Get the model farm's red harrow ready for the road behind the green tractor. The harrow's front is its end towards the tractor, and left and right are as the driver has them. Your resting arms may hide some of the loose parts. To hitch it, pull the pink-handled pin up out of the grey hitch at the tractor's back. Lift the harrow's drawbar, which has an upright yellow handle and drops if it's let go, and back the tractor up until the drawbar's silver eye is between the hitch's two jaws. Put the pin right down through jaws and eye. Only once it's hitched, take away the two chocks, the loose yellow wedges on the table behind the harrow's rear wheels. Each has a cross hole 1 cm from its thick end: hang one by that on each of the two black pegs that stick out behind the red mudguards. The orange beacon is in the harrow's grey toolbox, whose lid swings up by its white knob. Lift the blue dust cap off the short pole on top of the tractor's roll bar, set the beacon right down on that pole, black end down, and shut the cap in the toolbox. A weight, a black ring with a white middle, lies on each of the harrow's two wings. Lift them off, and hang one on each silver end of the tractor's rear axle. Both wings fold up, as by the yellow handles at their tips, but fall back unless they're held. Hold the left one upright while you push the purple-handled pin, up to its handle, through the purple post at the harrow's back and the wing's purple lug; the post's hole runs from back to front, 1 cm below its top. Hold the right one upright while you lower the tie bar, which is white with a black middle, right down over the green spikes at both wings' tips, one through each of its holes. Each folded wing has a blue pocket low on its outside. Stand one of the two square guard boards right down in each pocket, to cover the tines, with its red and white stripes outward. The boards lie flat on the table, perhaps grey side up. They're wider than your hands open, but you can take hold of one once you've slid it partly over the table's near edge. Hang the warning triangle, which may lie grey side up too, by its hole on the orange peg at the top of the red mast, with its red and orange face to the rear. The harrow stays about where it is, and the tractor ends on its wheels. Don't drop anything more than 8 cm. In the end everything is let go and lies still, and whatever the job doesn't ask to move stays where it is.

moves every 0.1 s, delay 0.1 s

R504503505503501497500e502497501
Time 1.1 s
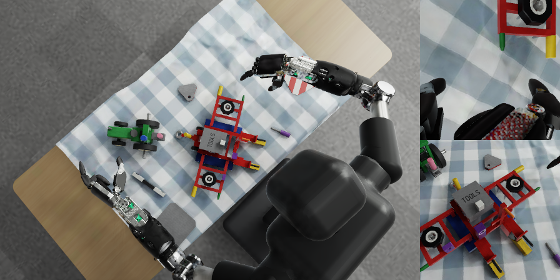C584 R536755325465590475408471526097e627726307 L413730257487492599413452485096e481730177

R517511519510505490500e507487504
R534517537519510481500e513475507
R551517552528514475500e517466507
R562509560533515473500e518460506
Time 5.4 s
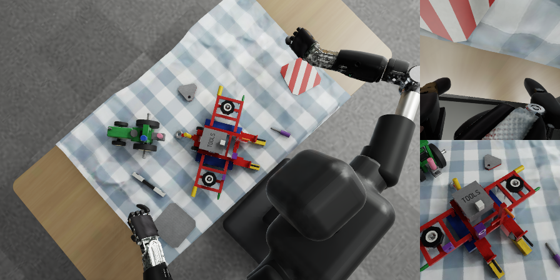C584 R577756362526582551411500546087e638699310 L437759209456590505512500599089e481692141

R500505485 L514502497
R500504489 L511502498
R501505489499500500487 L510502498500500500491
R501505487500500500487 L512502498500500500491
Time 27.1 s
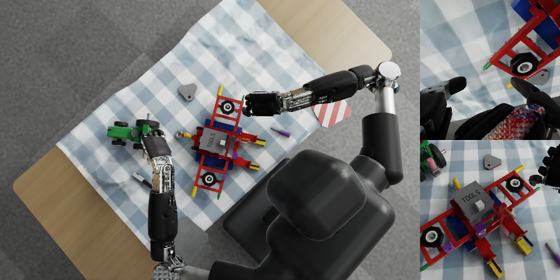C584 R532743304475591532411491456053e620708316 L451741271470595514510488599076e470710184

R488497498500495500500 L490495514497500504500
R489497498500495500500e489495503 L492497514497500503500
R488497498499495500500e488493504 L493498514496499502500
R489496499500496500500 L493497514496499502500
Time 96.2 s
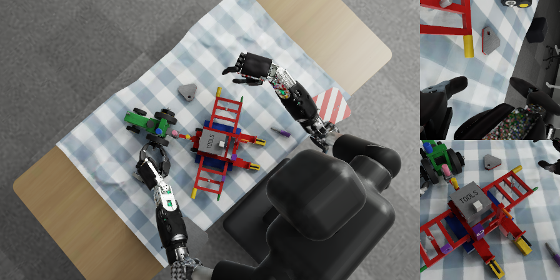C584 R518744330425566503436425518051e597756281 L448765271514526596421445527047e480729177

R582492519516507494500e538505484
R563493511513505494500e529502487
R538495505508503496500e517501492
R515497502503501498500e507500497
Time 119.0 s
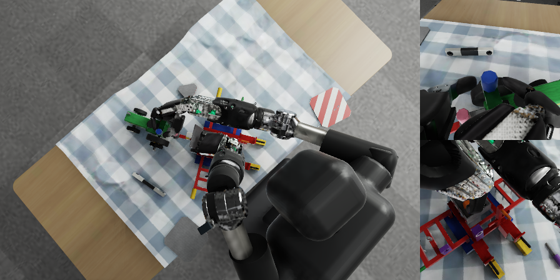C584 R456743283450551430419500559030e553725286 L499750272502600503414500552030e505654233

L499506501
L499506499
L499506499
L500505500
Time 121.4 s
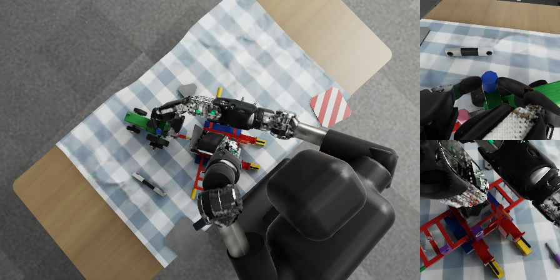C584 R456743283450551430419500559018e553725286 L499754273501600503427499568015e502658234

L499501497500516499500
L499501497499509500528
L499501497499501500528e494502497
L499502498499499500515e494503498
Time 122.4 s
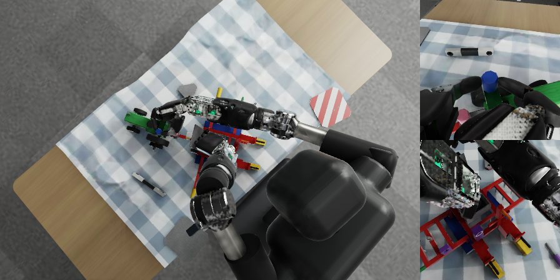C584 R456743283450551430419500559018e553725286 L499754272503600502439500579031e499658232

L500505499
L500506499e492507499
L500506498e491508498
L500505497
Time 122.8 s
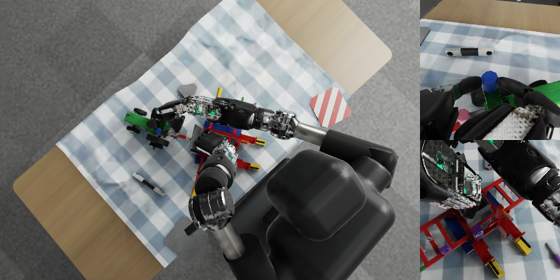C584 R456743283450551430419500559018e553725286 L499755273502600503439499579031e498659232

L500504497499500499495
L500504497499500499495
L500504496499500499495
L500504496499500500495
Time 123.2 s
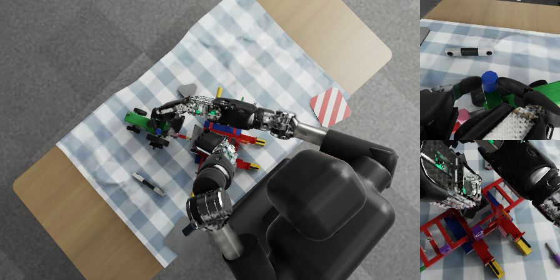C584 R456743283450551430419500559018e553725286 L499755273502600503439499580031e497660232

L500503496498500500495
L500503496498500500495
L499503496499500500495
L499503497499500500495
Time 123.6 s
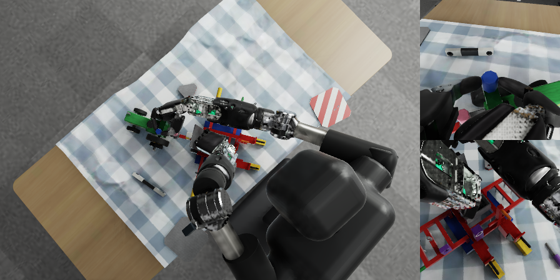C584 R456743283450551430419500559018e553725286 L499756273503600503440499580023e497660232

L499503497499499500495
L499503498499499500495
L499503498499500500495
L499503498499500500495
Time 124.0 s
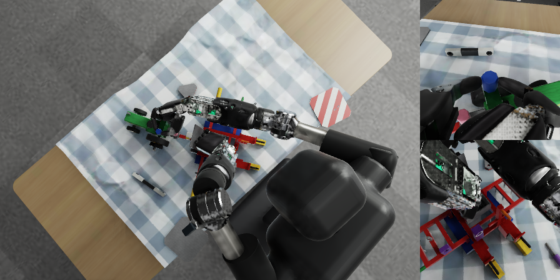C584 R456743283450551430419500559018e553725286 L499756273503600503439499579020e497660232

L499502498499500500495
L499502498499500500509
L500503498
L500503498
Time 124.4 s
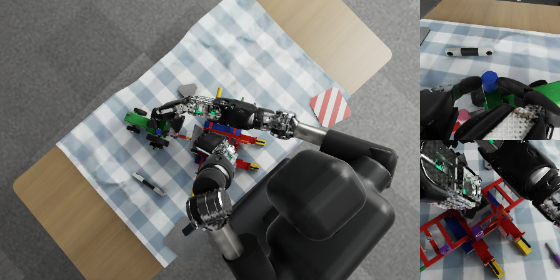C584 R456743283450551430419500559018e553725286 L499756273503600503439499580020e497660232

L499502498
L499502498
L500502498
L500503498
L499503498
L499502498
L500502498
L500502497
L499502498
L499502498
R500494500500500500490 L500496498499500500490
R500489500 L500490498
R500488501 L499488499
R503489502501499500490 L499487501
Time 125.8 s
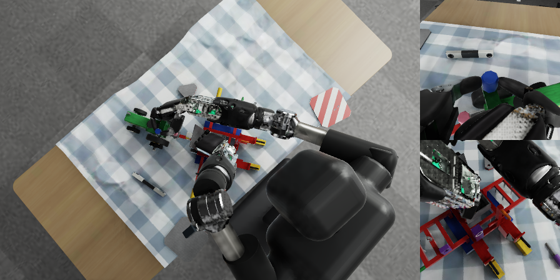C584 R455740283450551430419500559018e553725286 L499754271502600501439501579020e497658231

R506488504502499500490 L500485501501501499490
R507489506503499500490 L500483502
R507490506503499499490 L500483503501502500490
R505492504 L500487503
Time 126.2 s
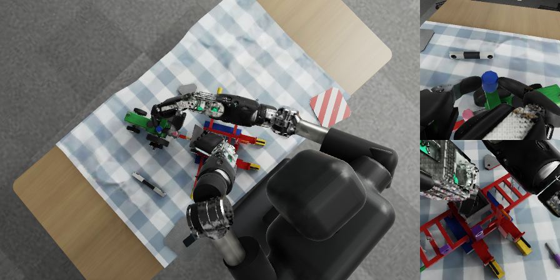C584 R458735284451554431418498557018e555724289 L498748271503600501441501580020e498654228

R507498506503498500490 L499490502500503500490
R510502508504497500490 L499491501500505499490
R512504510504497499490 L499490502500505499490
R512503509504497499490e511497514 L499490502500505499490
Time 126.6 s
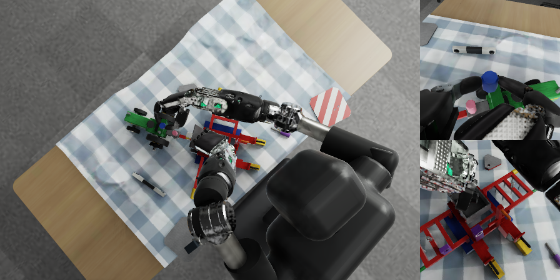C584 R461734287453556432416496555018e557724291 L498745271504600499445503583020e498651226

R512503510504497499490e511496514 L499490502500505499490
R512503511505497499490 L498490501499505499490
R512503509504496500490 L498490502499505499490e495496492
R508503506503498500490 L499493502500503500490e492499493
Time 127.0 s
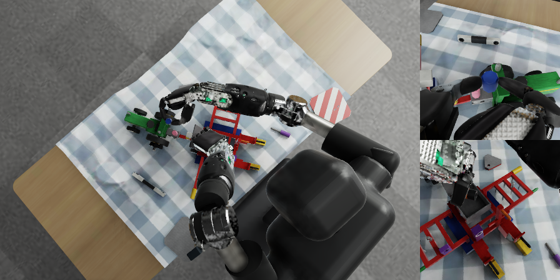C584 R465735290456560433414494550018e560724296 L498741271505600497451505587020e499648224

R508505505503498499490 L500494502501503499490
R510506505503497499490 L500494501500505498490
R513508507503497500490 L499492501499505499490
R513508506503497500490e513497512 L498491502499505499490
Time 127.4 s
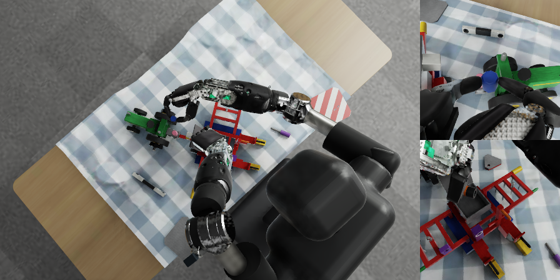C584 R469736293459563434412492547018e563724298 L498739271506600495456507590020e497647222

R513508506503497499490e513495513 L499491503500505499490e493499492
R512507507504497500490 L498491502500505499490e490500491
R512507505503497500490 L499493501499504498490
R510506504502498499490 L500494502500503499490
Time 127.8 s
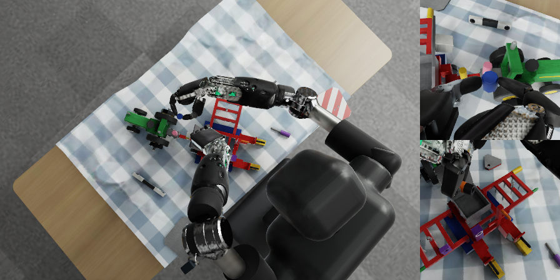C584 R474739295462566435410489543018e568724302 L497736271507599492463510592020e496646219

R505503502 L498490502500507499490
R502502501 L498486501498510498490e492497489
R501502500e502493505 L497483502497511498490e489499487
Re502492506 L498489502499507498490
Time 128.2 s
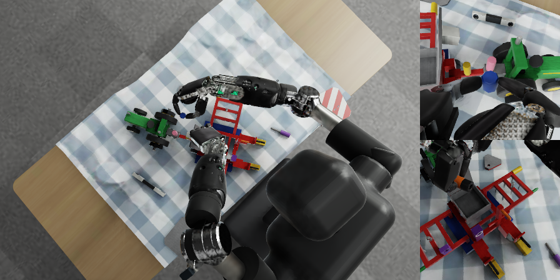C584 R475740295463566435410489541018e569724303 L496732271507599488474514596020e495645217

R501500502 L498489502499507498490
L498486502497510498490
L496483503497511498490e491501489
L498489502499507499490e487505489
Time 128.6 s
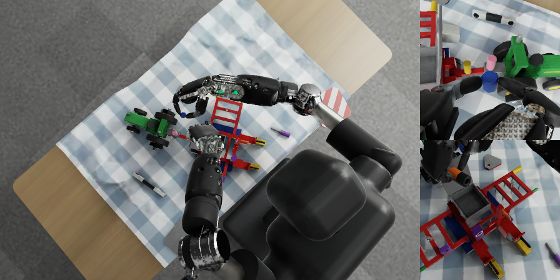C584 R476740296463567436410490541018e570722304 L496727271508598482487519597020e494644214

L498490501499507497490
L497487501497511497490
L495484503498512498490
Re501493504 L497490502500507499490e491504493
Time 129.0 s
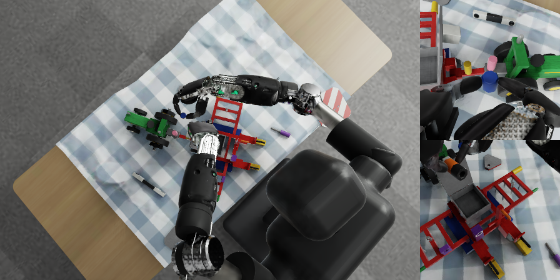C584 R476740296463567435409490541018e570722304 L495723271509597477502523597020e491644211

Re501493504 L496490502500507499490e488506491
L495489501500511498490
L495487502500512498490
L494487503501513498490
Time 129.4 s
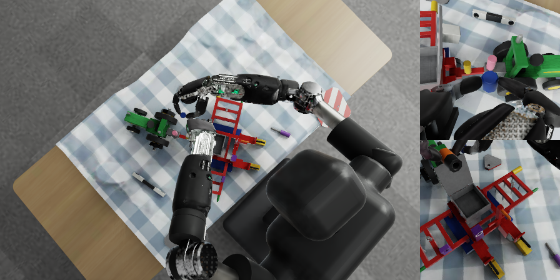C584 R476740296463567436410489541018e570721305 L493719272507596474516524596020e489645208

L492486504503515498490
L494489503503511499490e492504492
L493490503505512499490e490506490
L491491503506516498490
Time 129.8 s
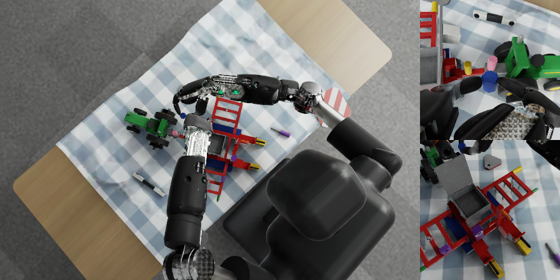C584 R476740295463567435409490541018e570720305 L491714273504597476535521591020e487646206

L493493502504510498490
Re501494503 L494494502506509498490
Re501494503 L491494504509514498490
L488494504511515498490
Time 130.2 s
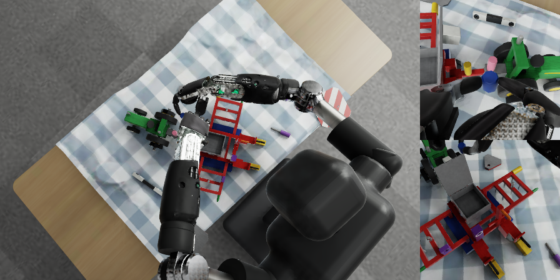C584 R476740296463567436410490541018e570719306 L487711274502599486554511583020e484647202

L489496504512515498490
L489498503513514498490
L488499503513513498490
L488499503514512498490
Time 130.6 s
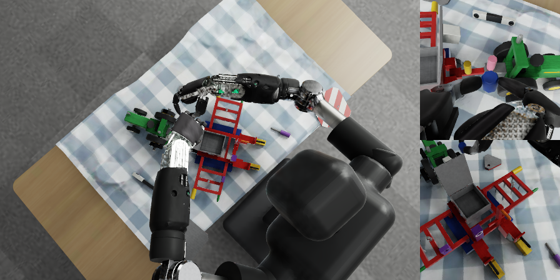C584 R476740296463567435409490541018e570719306 L483710275502600501570497572020e481650199

L488500504514512498490
L488502503514512498490
L488502503515511498490e488517491
L488503503515510498490e488517491
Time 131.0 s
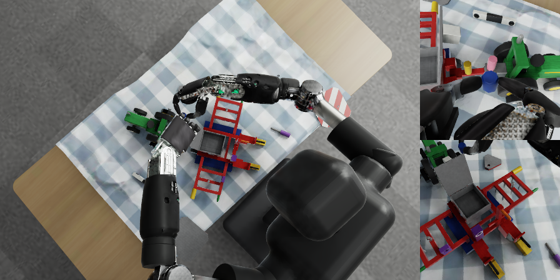C584 R476740296463567435409490541018e570719306 L479710277506597522582482555020e477654195

L487504503515510498490
L487504503516510500490
L487504503516509501490
Re500495502 L487505503516508502490
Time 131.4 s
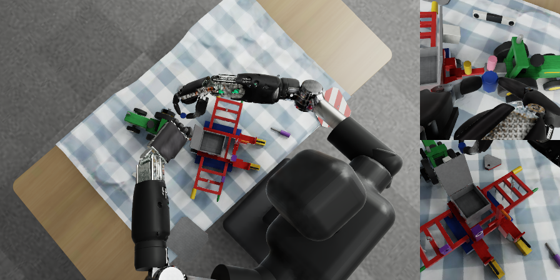C584 R476740296463567435409490541018e570719306 L474712279512590543589471536020e473660193

Re500494503 L486506503517507503490
L487507502517506504490
L487508501517504505490e491522493
L487509501517502506490e491524491
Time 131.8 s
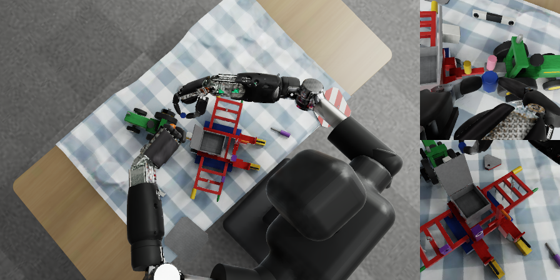C584 R476740296463567436410489541018e570718306 L469714280513577563594470518020e471665192

L486510501517501505490
L488511501517499507490
L490511501516497508490
L492512499515496508490e495519492
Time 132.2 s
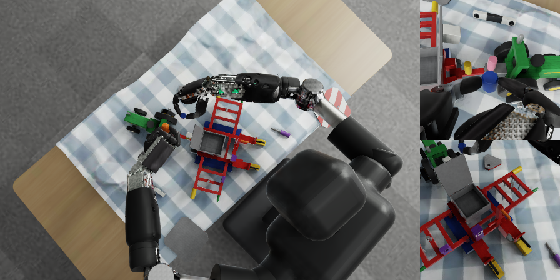C584 R476740295463567435409490541018e570717306 L464718281505559581597476511020e468673190

L491512500515494509490e495521491
L494509498508496504490
L496507498507496504490
L494507500511495507490
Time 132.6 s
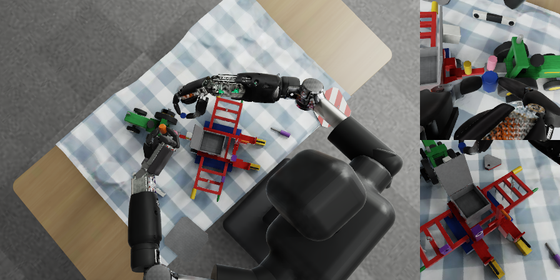C584 R476740296463567435409490541018e570717307 L462721281495544590598485513020e467679188

L495508499508496505490
L496508500507496505490
L495507500509495506490e498516497
L496509500508496505490e498518497
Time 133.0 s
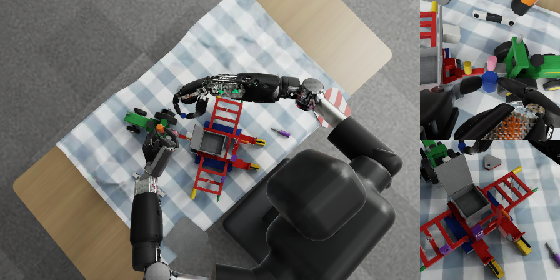C584 R476740296463567435409490541018e570717307 L460724281485530594598492518020e467682188

L496507499506497502490
L497506500505497503490
L496505501506496504490
L496506500506497504490
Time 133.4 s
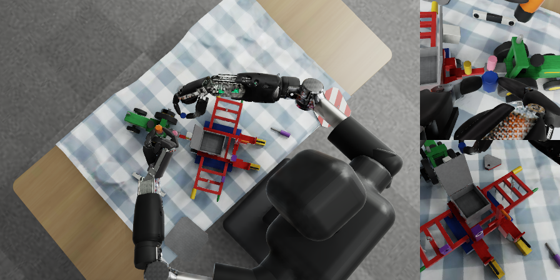C584 R476740296463567435409490541018e570717307 L458726281479519596597495523020e466687187

L497506500505498503490e500515497
L497505500504498503490e500516495
L497504499503498501490
L498503500502498501490
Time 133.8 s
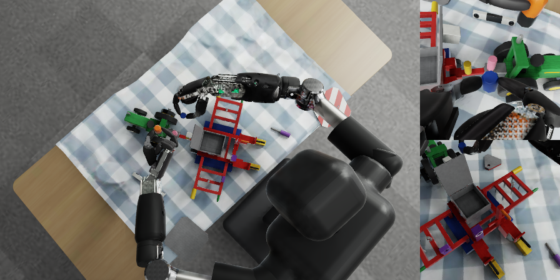C584 R476740296463567435409490541018e570717307 L457728281475511596597498525020e466691187

L498504500
L499505500501499501490e501512496
L499504500502499501490e501514495
L498505499502499500490
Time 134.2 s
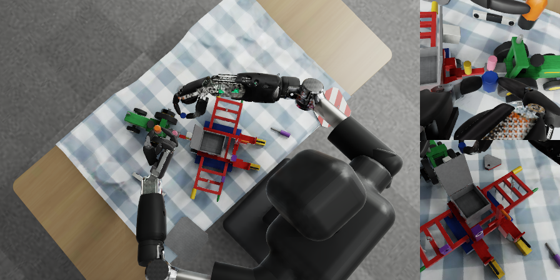C584 R476740296463567435409490541018e570717307 L457729282473509596596499527020e467694186

L498504500502499501490
Re500495502 L498504500
Re500495502 L498504500501499501490
L498504500502499502490e502514496
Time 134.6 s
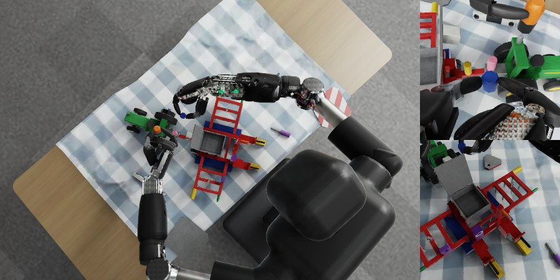C584 R476740296463567435410490541018e570717307 L456730281472506596596499528020e467697186

L499505500e502517495
L498505499501498500490
L499502500
hold
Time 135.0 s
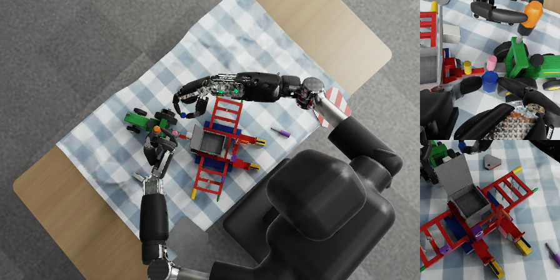C584 R476740296463567436409490541018e570716307 L456732281471503596596500529020e467701185

hold
hold
hold
L498503499
L497506498
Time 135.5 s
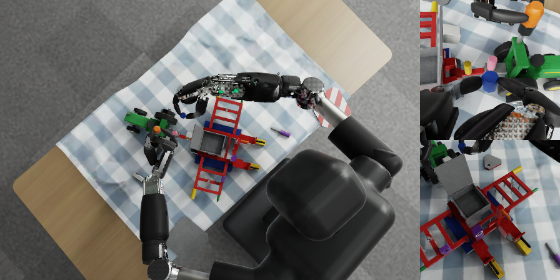C584 R476740296463567435409490541018e570716307 L456732281470503595596500530020e468701185

L498509499
L499509500
L500509500e504515497
L500508500e504516496
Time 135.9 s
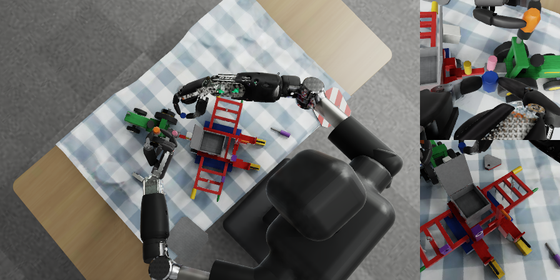C584 R476740296463567435409490541018e570716307 L455735281471502596596501529020e468703186

L500510499
L500512498
L501514498
L499511498
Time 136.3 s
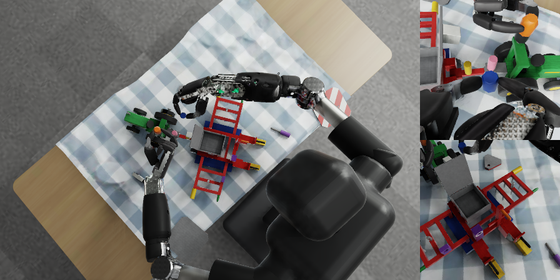C584 R476740296463567435409490541018e570716307 L455737281471502596596500529020e469707185

L500505500e503509498
L500503500e502508497
L500503499
L500503499
